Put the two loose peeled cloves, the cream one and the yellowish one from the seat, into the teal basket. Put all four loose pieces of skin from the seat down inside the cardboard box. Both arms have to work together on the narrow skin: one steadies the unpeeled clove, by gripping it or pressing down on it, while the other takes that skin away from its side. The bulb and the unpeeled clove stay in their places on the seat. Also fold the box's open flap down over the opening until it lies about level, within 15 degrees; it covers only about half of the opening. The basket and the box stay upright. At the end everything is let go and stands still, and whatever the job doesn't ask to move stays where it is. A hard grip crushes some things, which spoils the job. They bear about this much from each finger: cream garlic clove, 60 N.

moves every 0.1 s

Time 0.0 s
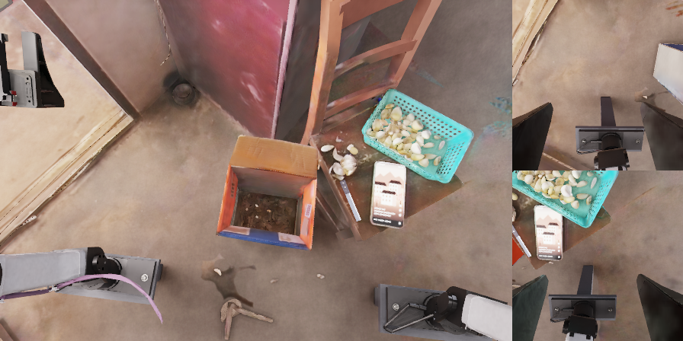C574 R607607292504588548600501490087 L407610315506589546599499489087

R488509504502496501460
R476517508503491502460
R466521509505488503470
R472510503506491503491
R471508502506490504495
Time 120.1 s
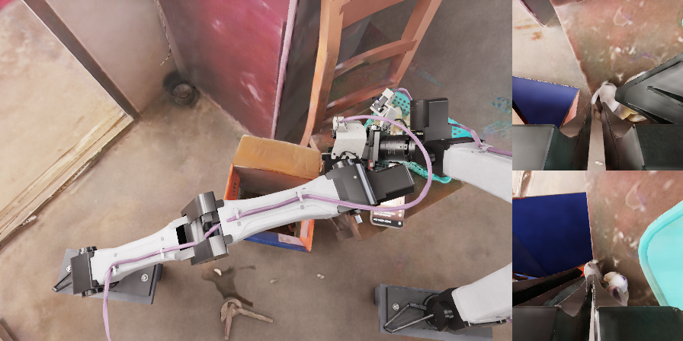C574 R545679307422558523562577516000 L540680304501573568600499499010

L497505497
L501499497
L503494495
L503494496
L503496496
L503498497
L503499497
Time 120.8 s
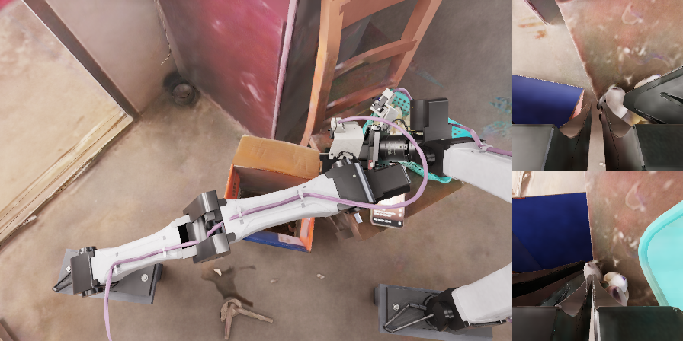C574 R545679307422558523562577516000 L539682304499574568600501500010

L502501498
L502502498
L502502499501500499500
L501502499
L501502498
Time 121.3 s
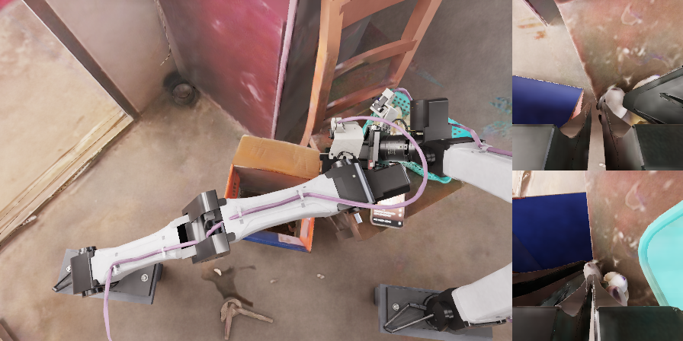C574 R545679307422558523562577516000 L539682304500573568600501499010

L501502498
L501502498
L501502498
L501502498
L501502498
L501502498
L501502498
L501502498
L501502498
L501502498
L501502498
L501502498500500500495
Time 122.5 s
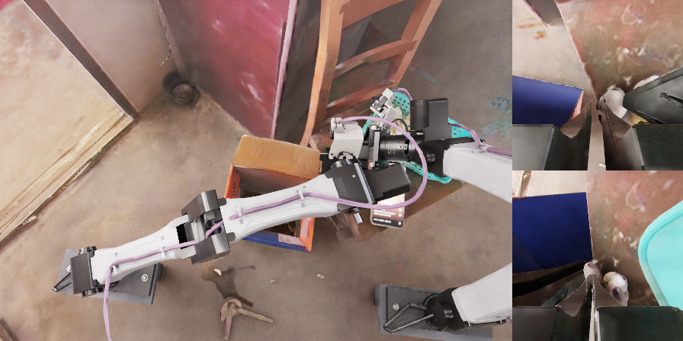C574 R545679307422558523562577516000 L539682304500573568600500499008

L502502498500500500495
L500500499500500500495
L499498499
L497495499
L496492498
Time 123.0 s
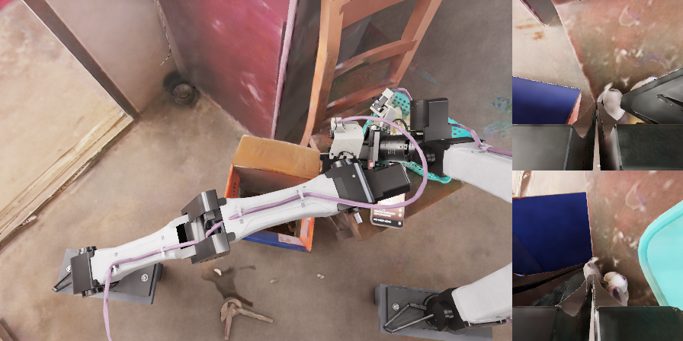C574 R545679307422558523562577516000 L540682305501573568600500500001

L495488497
L495483496500501501504
L497476493500501500500
L499469491500502498500
L505461487501503495500
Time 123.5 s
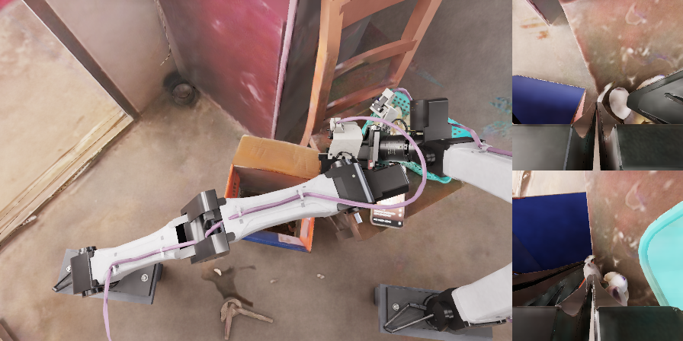C574 R545679307422558523562577516000 L538682304499573568600502500001

L510452482501504492500
L513441480501509490500
L515433479501515489500
L512433477500522492500
L506439477500526497500
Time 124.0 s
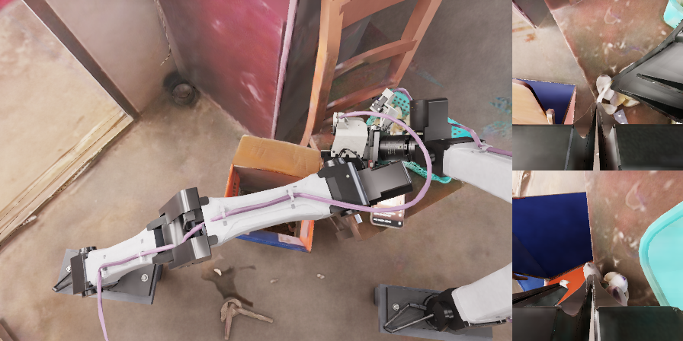C574 R545679307422558523562577516000 L541671301512574567599493489001

L498449476500529502500
L494457475500531504500
L490462474500532504500
L489462475500532503500
L487462476500532503500
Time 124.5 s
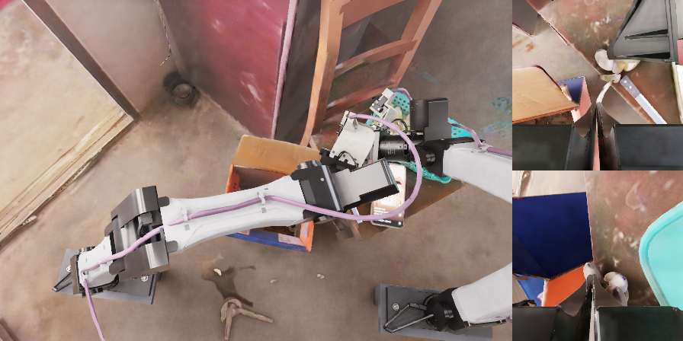C574 R545679307422558523562577516000 L537665295529577557590498457001

L487464477500532502500
L486467478500532502500
L485469480501532501500
L485471483501531501500
L484472483501531501500
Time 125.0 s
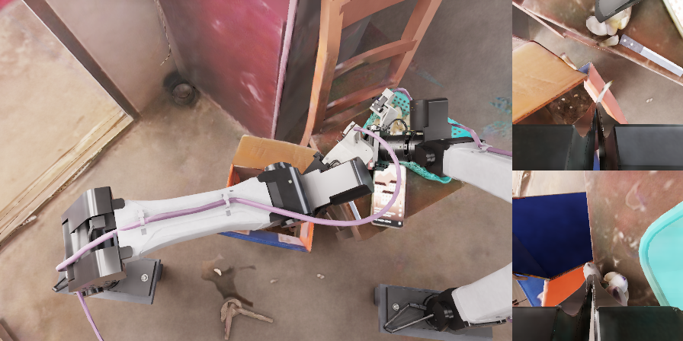C574 R545679307422558523562577516000 L530663289541581542570501429001

L485473483500531500500
L484473483500532499500
L485474484500532499500
L485474484501532499500
L485476484501532498500
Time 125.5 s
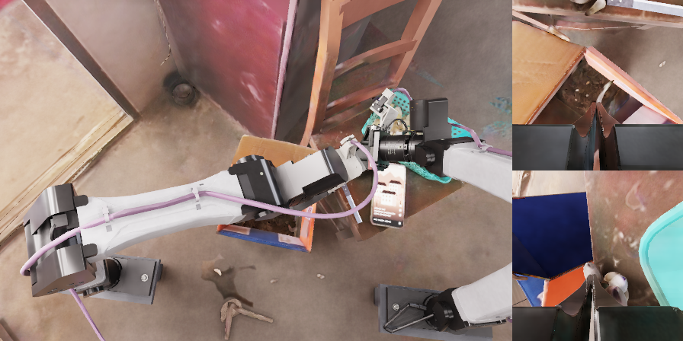C574 R545679307422558523562577516000 L522663285548585524543502410001

L483477484501532498500
L483478486500532498500
L483479487500533498500
L483480488500533498500
L485480488500531498500
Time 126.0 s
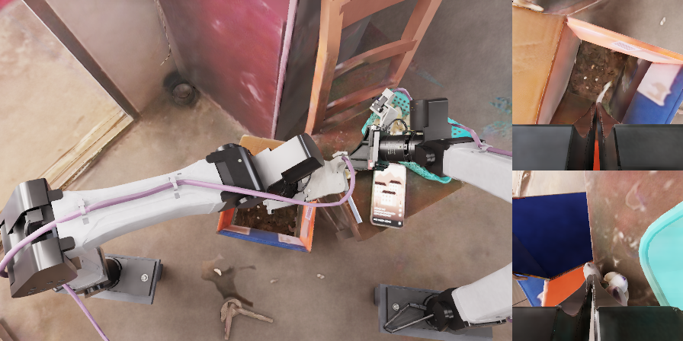C574 R545679307422559523562577516000 L513664283547588504510499401001

L491479489501525496500
L494479490501520494500
L494479491501516494500
L492479492501514495500
L493480493501512495500
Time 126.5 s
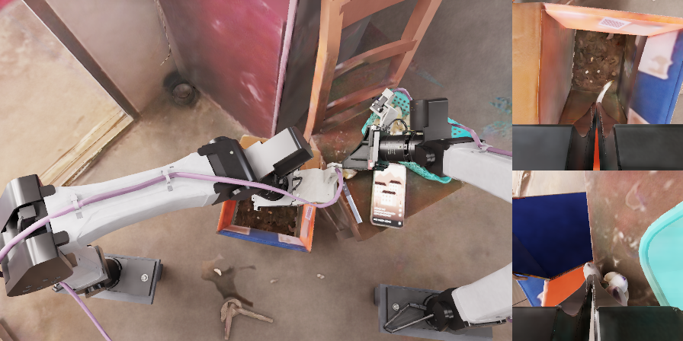C574 R545679307422559523562577516000 L509664282546589495492498400001

L493480493501511494500
L493480493501511495500
L495480494501510495500
L499479494501508494500
L501479493501506494500
